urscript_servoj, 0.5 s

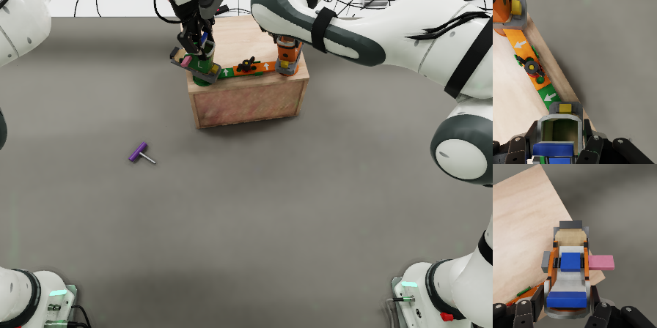R joints 28 33 15 -66 -22 94 66, 595 -138 315, 11 -20 -97, -39 -91 14, 56. L joints -9 39 -38 -64 6 98 70, 566 69 319, -17 -23 -96, -93 37 8, 53. Camera -60 -3 1028, 40 -3 -92, -3 -100 2
servoj([0.4825, 0.5767, 0.2616, -1.1434, -0.3785, 1.6492, 1.1589]) # right
rq_move(95) # right
servoj([-0.1524, 0.6851, -0.6639, -1.1148, 0.1071, 1.7141, 1.2269]) # left
rq_move(104) # left

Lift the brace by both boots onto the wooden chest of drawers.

servoj([0.4810, 0.5741, 0.2631, -1.1490, -0.3769, 1.6517, 1.1610]) # right
rq_move(44) # right
servoj([-0.1541, 0.6851, -0.6639, -1.1148, 0.1071, 1.7091, 1.2269]) # left
rq_move(44) # left
